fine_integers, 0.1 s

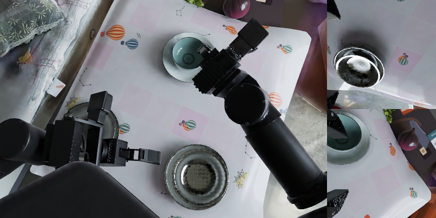R 539 -24 140, 51 -2 -86, -34 -92 -18, 64. L 206 53 143, 17 -55 -81, 30 -76 58, 82. Camera 167 -12 902, 23 10 -97, 41 -91 0
53869,-2367,14007,-28927,5907,-7984,6416,20598,5265,14253,24827,4600,925,8240

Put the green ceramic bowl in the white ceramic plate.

53417,-2598,14745,-28871,5785,-7925,8236,20588,5241,14247,24828,4598,927,8240
